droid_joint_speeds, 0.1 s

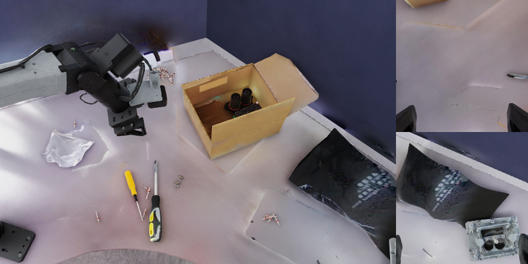R joints -13 77 98 -85 -5 -11, 270 -446 299, 45 -1 -89, -2 -100 1, 98. L joints -33 106 85 -50 8 26, 337 152 107, 19 -29 -94, -87 -50 -2, 75. Camera -24 -103 811, 46 14 -88, 29 -96 0

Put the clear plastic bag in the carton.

[0.00, 0.00, 0.00, 0.00, 0.00, 0.00, 0.00, 0.17, -0.14, -0.30, -0.20, -0.05, 0.59, 0.12]
